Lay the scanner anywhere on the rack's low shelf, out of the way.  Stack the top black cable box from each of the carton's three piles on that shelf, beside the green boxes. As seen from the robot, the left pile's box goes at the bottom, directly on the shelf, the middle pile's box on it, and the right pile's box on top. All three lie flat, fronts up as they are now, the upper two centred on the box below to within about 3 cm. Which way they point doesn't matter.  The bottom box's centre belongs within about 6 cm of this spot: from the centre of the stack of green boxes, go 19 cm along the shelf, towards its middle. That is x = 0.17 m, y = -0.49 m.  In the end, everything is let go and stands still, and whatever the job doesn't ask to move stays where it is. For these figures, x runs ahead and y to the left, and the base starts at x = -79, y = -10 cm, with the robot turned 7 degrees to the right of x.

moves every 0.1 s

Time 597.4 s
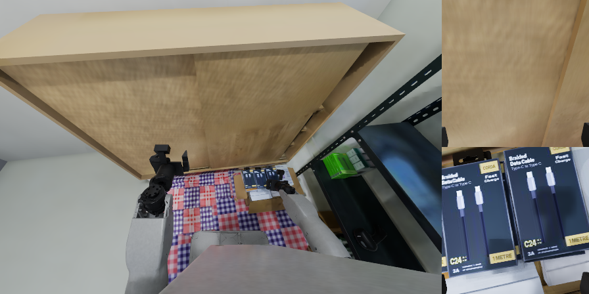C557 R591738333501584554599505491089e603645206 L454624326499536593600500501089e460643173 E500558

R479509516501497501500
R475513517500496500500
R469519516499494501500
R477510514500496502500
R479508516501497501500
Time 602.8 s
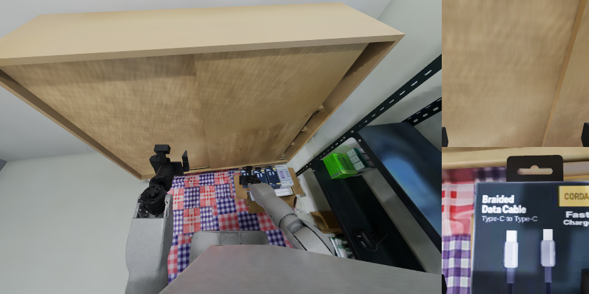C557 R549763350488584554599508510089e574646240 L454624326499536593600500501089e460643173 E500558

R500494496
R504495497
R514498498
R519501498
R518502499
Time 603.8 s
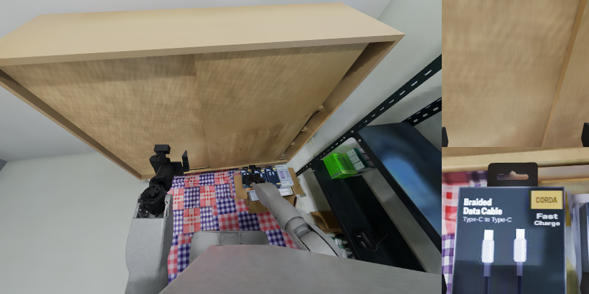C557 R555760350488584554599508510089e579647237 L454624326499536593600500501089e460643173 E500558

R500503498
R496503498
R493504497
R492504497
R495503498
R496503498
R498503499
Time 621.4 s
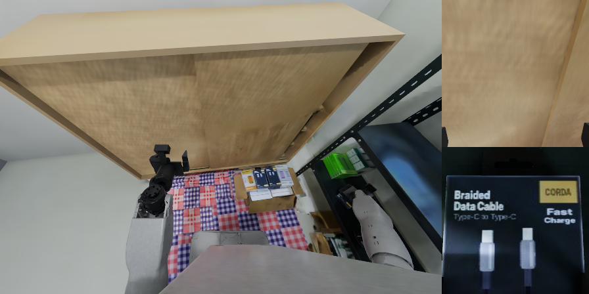C557 R707727308547584527551500414087e622637213 L454624326499536593600500501089e460643173 E500558

R500503499500500500505
R501502498
R501502499
hold
R500506500
R500510499
R500508499505501494500
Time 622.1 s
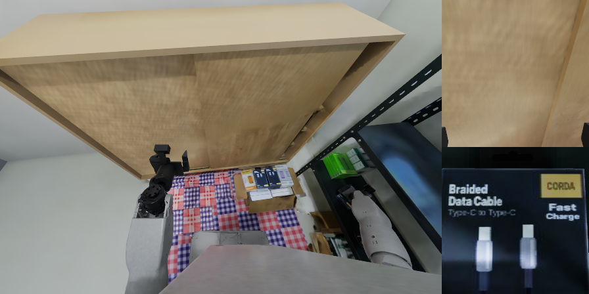C557 R708729308548583528550500414090e622637214 L454624326499536593600500501089e460643173 E500558

R501503501509501487500
R497503499504500495500
R492506494497499506500
R498498498495500509500
R499495499495500509500
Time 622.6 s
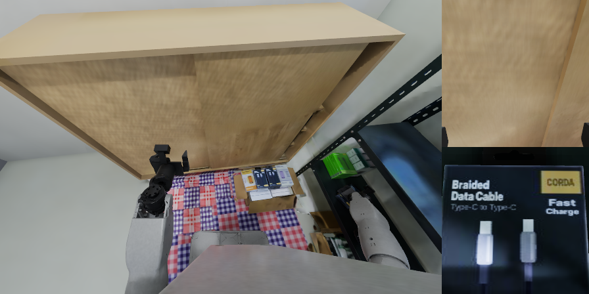C557 R706729307548583528550501413090e621638212 L454624326499536593600500501089e460643173 E500558

R500491501497500505500
R502489501499500502500
R502487502501500499500
R502486500502500496500
R501493498502500497500
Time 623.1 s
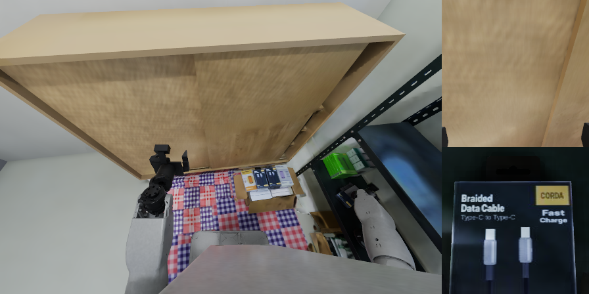C557 R707723308548583528550501414090e622637211 L454624326499536593600500501089e460643173 E500558

R500499497
R501501499
hold
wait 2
R487495501500498500500
R473488502500495500500
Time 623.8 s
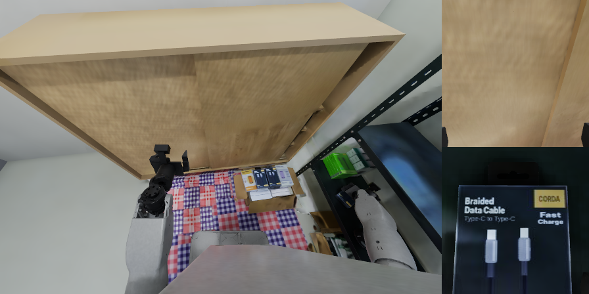C557 R705720308548582530552500414090e621637208 L454624326499536593600500501089e460643173 E500558

R465487502500494500500
R462497501500492500500
R461502503500490500500
R460504504499489500500
R476503500499494500500
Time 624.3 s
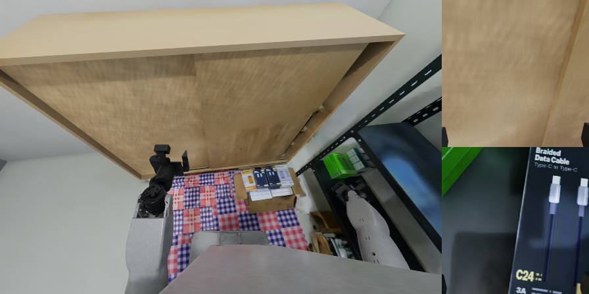C557 R687718310544582536564500423090e618638198 L454624326499536593600500501089e460643173 E500558

R477501503500493500500
R471501505500491500500
R462502507500489500500
R476503502499494500500
R478503503499494500500
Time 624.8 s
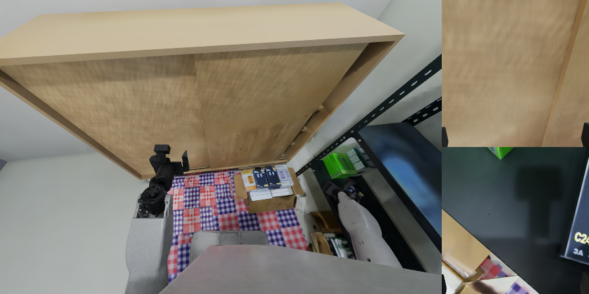C557 R674718313539582541573500432090e617638194 L454624326499536593600500501089e460643173 E500558

R471502507500492500500
R462504508500489500500
R476503505500493500500
R480505504500494500500
R474505508500492500500
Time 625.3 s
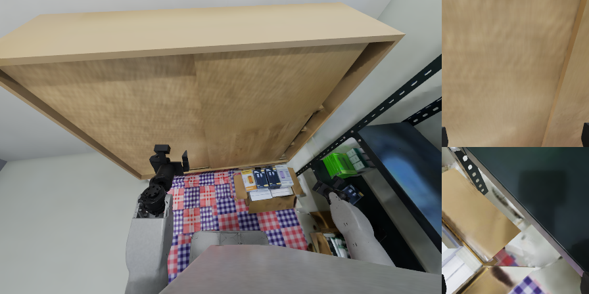C557 R660720316533583546582500442090e616638192 L454624326499536593600500501089e460643173 E500558

R465507511500490501500
R477504507500494501500
R480505508500495500500
R476507512500493500500
R466510515500490501500
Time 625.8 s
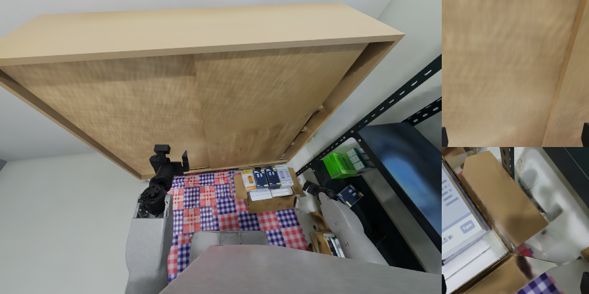C557 R645723320524583550589501454090e616638193 L454624326499536593600500501089e460643173 E500558

R479505511501494500500
R483507510500495500500
R479510513500494500500
R469514517500492501500
R481507513501495501500
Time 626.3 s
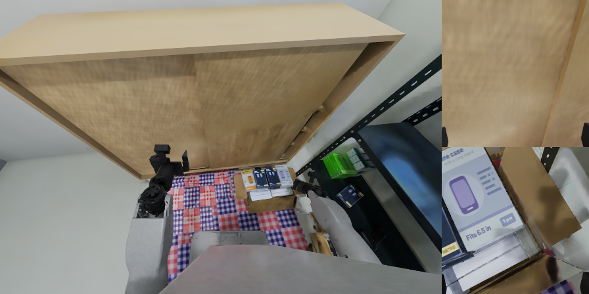C557 R633728326517584552594502465090e615639197 L454624325499536593600500501089e460643173 E500558

R483507513501495501500
R478511514500493500500
R469517515499492501500
R482508514501495501500
R482506515501495501500
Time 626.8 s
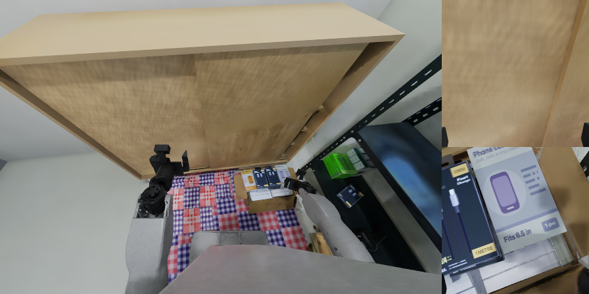C557 R621732331510584554597504475090e614641204 L454624326499536593600500501089e460643173 E500558

R477511515500494500500
R469517515499492501500
R482508513501495501500
R481506515501495501500
R477511515500494500500
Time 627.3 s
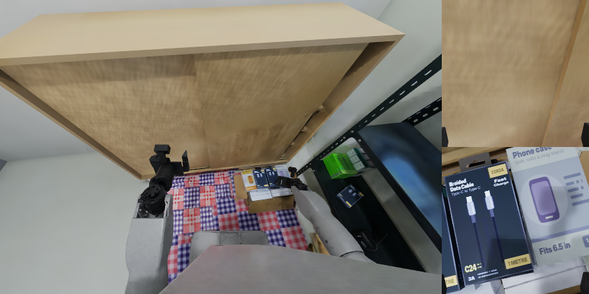C557 R610738337504584554599504486090e611642210 L454624326499536593600500501089e460643173 E500558

R468516516500492501500
R480508514501495501500
R480507515501495501500
R477511515500494501500
R470516515499492501500
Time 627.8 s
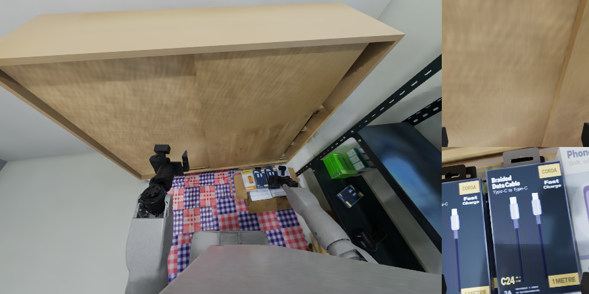C557 R598744342496585553600506498090e608643219 L454624326499536593600500501089e460643173 E500558

R481507514500496501500
R479509515501496501500
R477514513501495501500
R475519510499495501500
R479512510500496501500
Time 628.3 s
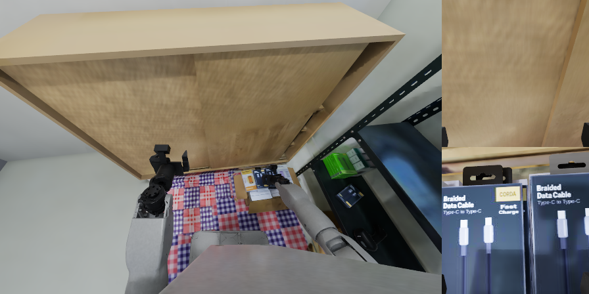C557 R588751347490585552600507507090e602644228 L454624326499536593600500501089e460643173 E500558

R485510508
R491512504
R493515501
R493512501
R491510500
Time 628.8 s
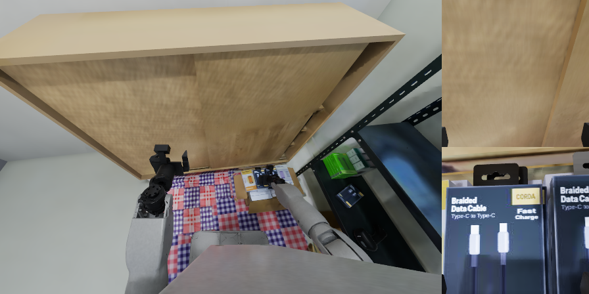C557 R584756348490584553599507508090e598645232 L454624326499536593600500501089e460643173 E500558

R492507502
R493507503
R494507502
R494507501
R494505501
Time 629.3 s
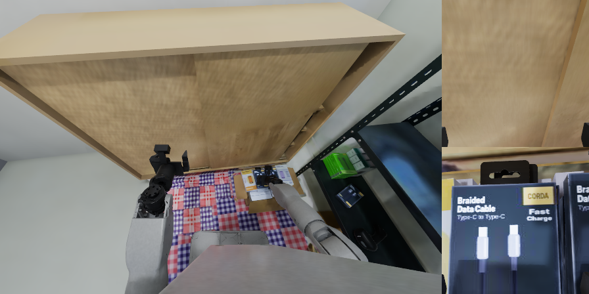C557 R582759348490584553599507508090e595645234 L454624326499536593600500501089e460643173 E500558

R496503501
R498501502
R499501502
R499501501
R498501501
R498501501
R498501500
R498501501
R498501500
R498501500
R498501500
R499502500
R499502501
R495503503500498501500
R492504505
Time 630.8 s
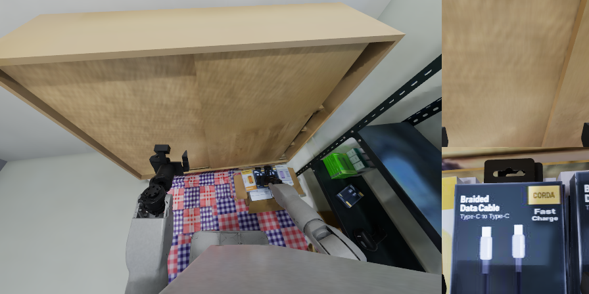C557 R581760348489584553599508509090e594645236 L454624326499536593600500501089e460643173 E500558

R494504506
R496503505
R497506502
R498508500
R498508500
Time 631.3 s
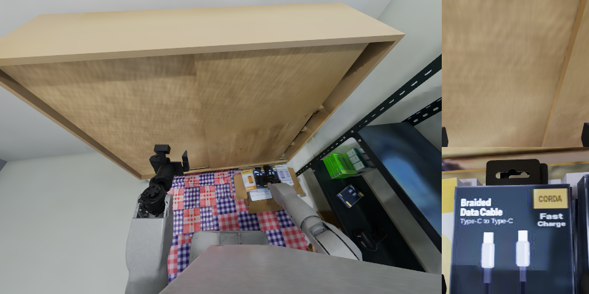C557 R580762349488584553599508509090e592645239 L454624326499536593600500501089e460643173 E500558

R497506501
R497505502
R497504501
R496503501
R496502501
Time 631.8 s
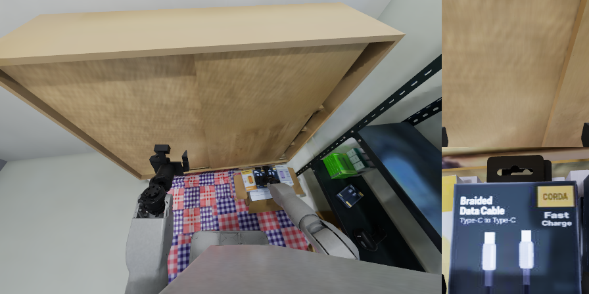C557 R579764349488584553599508509090e591645240 L454624326499536593600500501089e460643173 E500558

R496502501
R496501501
R497501500
R497501500
R498502499
R499502500
R498502500
R498501500
R498501500
R498502500
R499502500
R498502500
R498501500
R498501500
R498501500
R498502500
R497502500
R497503500
R496504500
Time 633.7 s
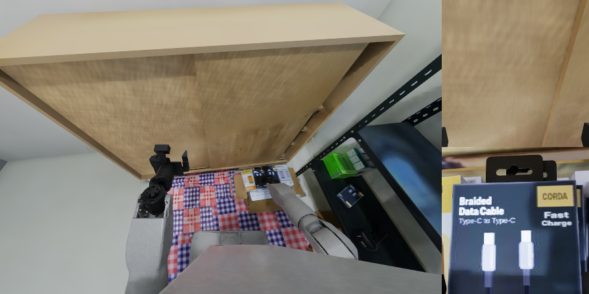C557 R578764349488584553599508509090e590645240 L454624326499536593600500501089e460643173 E500558

R496504500
R496503500
R497502501500499498500
R497502501
R498502501501500497500
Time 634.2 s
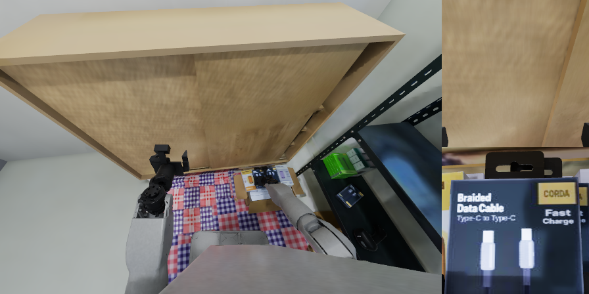C557 R577765349490584553599506510090e589645241 L454624326499536593600500501089e460643173 E500558

R499502501501500496500
R500502500500500496500
R500502500500500496500
hold
hold
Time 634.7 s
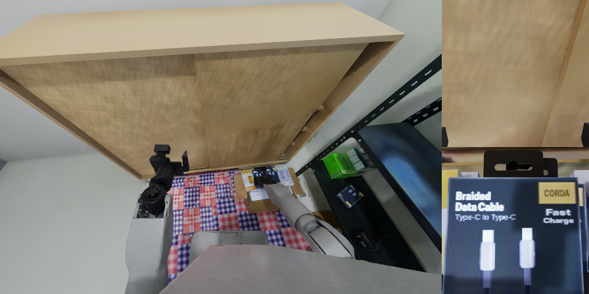C557 R578765349495584553599500510090e588645241 L454624326499536593600500501089e460643173 E500558

hold
hold
R500501501500500500495
R500501501500500500495
R499501501500500500492
R500501501500500500492
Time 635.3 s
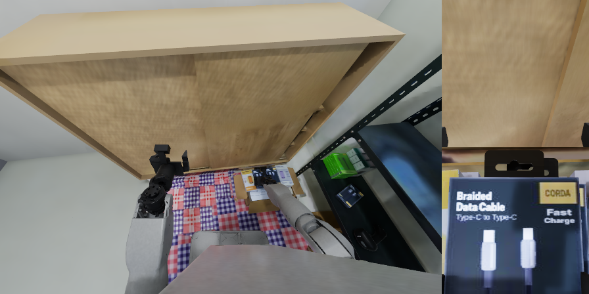C557 R577765349495584553599500510085e588645241 L454624326499536593600500501089e460643173 E500558

R500501501500500500492
R500500501500500500492
R500500501500500500495
R500501501500500500495
R500502500500500500506
